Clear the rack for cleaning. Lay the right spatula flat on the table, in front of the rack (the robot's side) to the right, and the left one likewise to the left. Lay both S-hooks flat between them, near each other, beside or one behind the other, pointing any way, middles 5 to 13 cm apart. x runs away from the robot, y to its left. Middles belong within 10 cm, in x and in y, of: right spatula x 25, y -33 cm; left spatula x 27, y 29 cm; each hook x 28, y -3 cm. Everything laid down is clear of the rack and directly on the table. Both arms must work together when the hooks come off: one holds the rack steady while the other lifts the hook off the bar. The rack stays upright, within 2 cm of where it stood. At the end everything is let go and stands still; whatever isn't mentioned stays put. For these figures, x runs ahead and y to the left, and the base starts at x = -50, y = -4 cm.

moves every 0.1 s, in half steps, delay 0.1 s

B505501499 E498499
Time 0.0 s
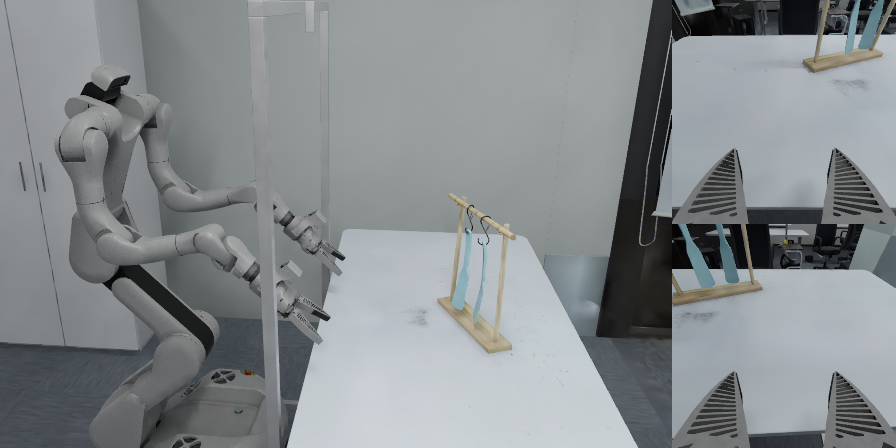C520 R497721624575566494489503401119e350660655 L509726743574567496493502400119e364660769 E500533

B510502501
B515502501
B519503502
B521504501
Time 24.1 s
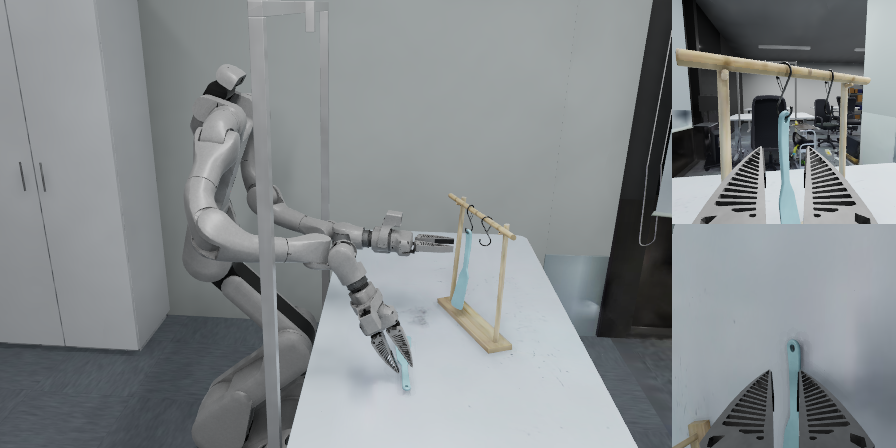C520 R550732596554584489416554506033e422641600 L596678683598501483483500402055e445660758 E500533

L532500496e544490505
L534498500
L532500498
L522498499
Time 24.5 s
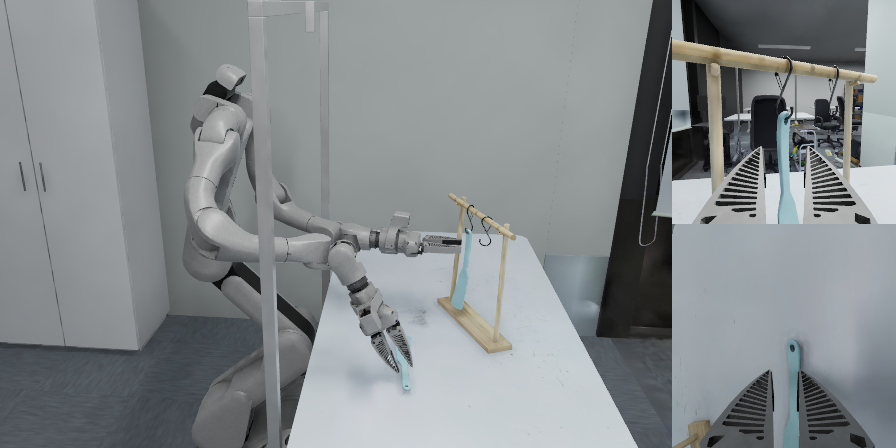C520 R550732596554584489416554506033e422641600 L602678682598501483483500402055e453658757 E500533

L522498499
L526502496
L530500494e544484499
L526498496e538484503
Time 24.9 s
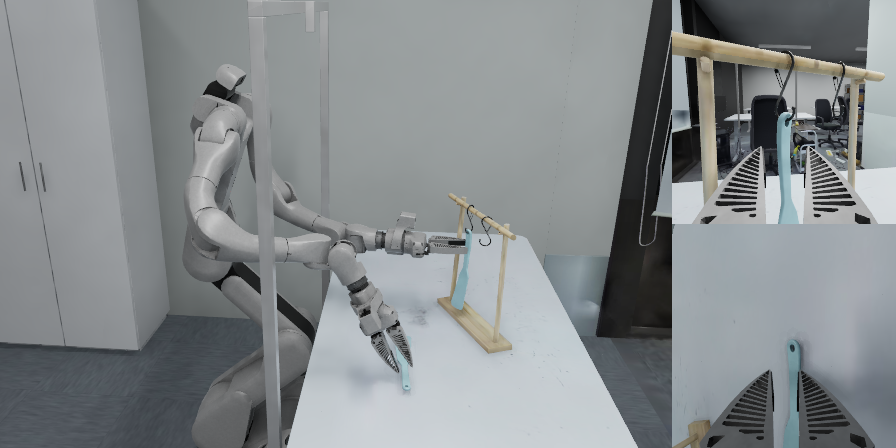C520 R550732596554584489416554506033e422641600 L607679681598501483483500402055e458657756 E500533

L522498505
L512500503500500500460
L504500502500500500460
L500500502500500500466
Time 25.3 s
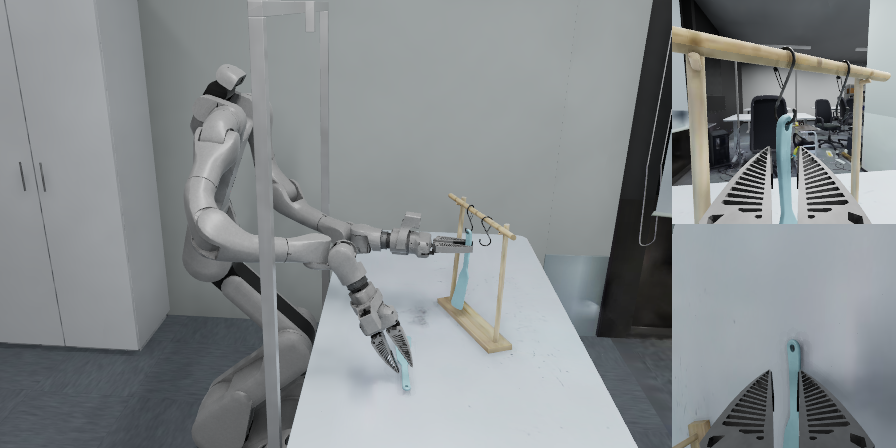C520 R550732596554584489416554506033e422641600 L610678680598501483483500402026e462655756 E500533

L500502500500500500483
L500502502500500500483
L500502502500500500483
L500502500498500502490
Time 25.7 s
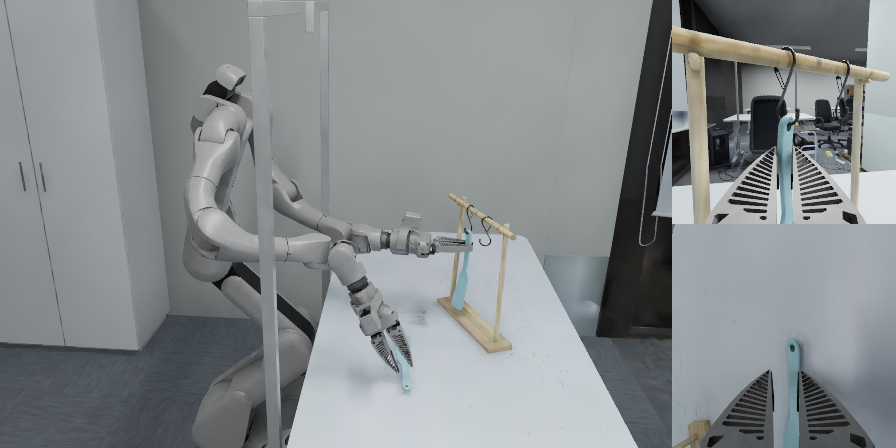C520 R550732596554584489416554506033e422641600 L610678680598501483483500402018e462655756 E500533

hold
L492502495491500513490
L483502491486500525490
L475498486480500529490
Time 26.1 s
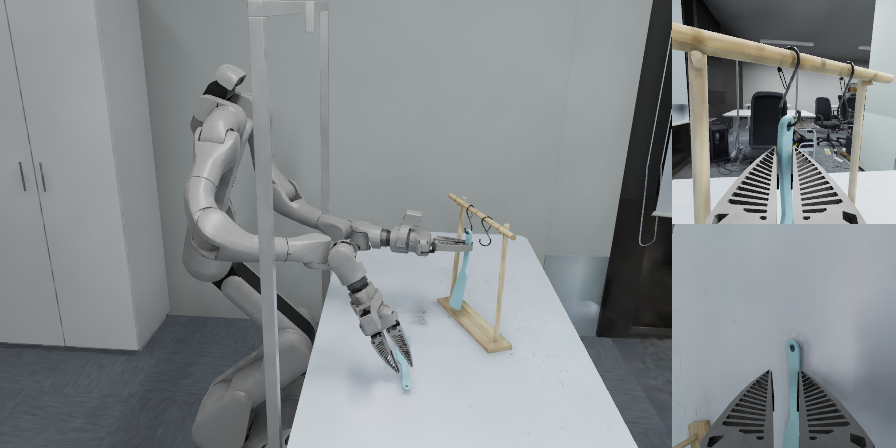C520 R550732596554584489416554506033e422641600 L609678680598508483483493402018e460656756 E500533

L473500484478500532490e480508501
L475498482478500534490e492504501
L479492489480500531490
L479488487480500531490
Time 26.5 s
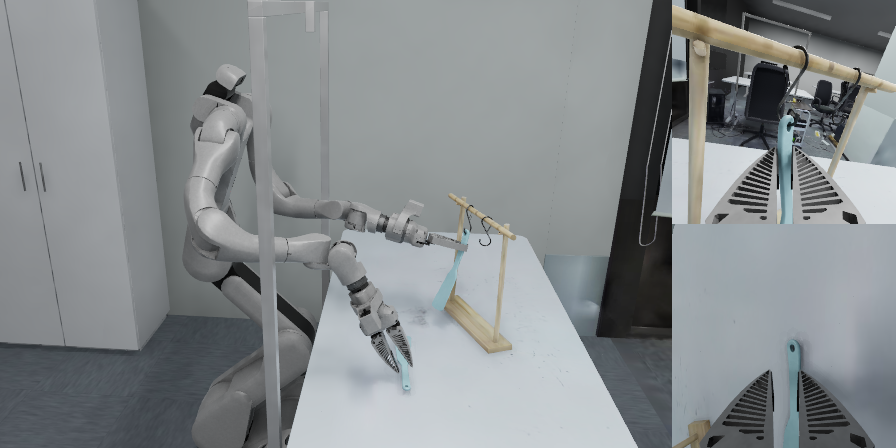C520 R550732596554584489416554506033e422641600 L604679677595526481487477404018e456657756 E500533

L479488483478502532490
L481486481478502532490e519490487
L483484483478500532490e529486488
L489478491480500531490
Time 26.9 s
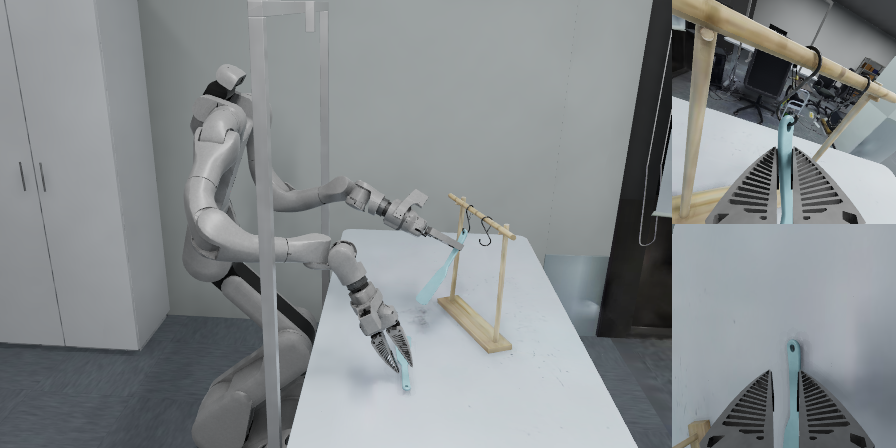C520 R550732596554584489416554506033e422641600 L599679675586544475495459409018e457656752 E500533

L489476487480502531490
L489472481480504527490
L491470481480502525490e539476485
L497472484485502519490e542480499
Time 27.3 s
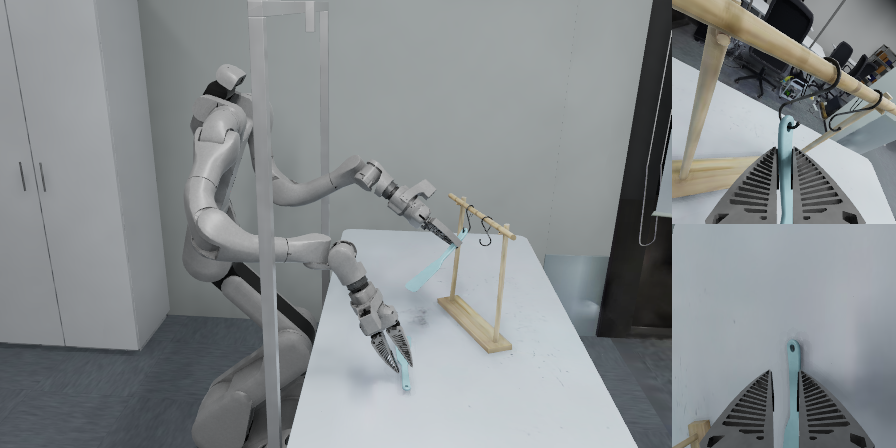C520 R550732596554584489416554506033e422641600 L596675672573559466507444417018e463652746 E500533

L506478502491500513490
L504480500494500506490
L501478492e521492509
L498482494e519494517
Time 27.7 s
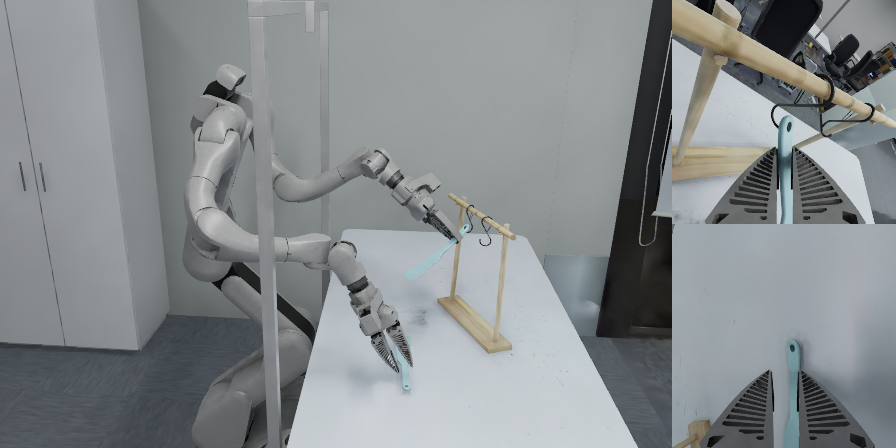C520 R550732596554584489416554506033e422641600 L596672672570562464510442419018e467650745 E500533

L500486504
L498488500
L498490496
L498494494e509498509
